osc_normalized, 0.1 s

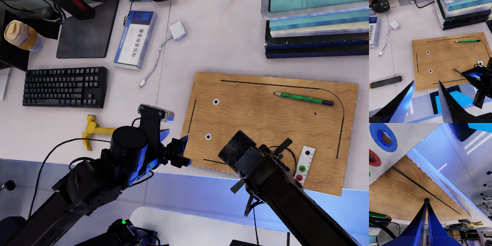R 241 12 36, 24 26 -94, -72 69 0, 4. L 262 173 173, 57 -13 -81, -22 -97 0, 48. Camera 156 -177 830, 18 44 -88, 14 -90 -42

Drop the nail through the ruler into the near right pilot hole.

[0.000, -0.012, 0.018, 0.001, 0.009, -0.026, 1.00, 0.002, -0.025, -0.044, -0.013, -0.025, -0.040, -0.04]
